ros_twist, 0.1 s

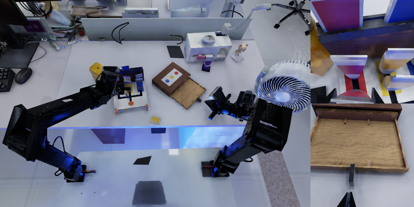R 309 -296 41, 60 60 -53, 70 -71 0, 0. L 382 152 99, 71 -6 -70, -6 -100 2, 35. Camera -121 -16 832, 48 -2 -88, -3 -100 1

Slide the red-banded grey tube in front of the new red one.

right_twist: {linear: {x: 0.000, y: 0.000, z: 0.000}, angular: {x: 0.00, y: 0.00, z: 0.00}}
right_gripper: {position: 0.000}
left_twist: {linear: {x: 0.029, y: 0.002, z: 0.000}, angular: {x: 0.00, y: 0.00, z: 0.00}}
left_gripper: {position: 0.024}
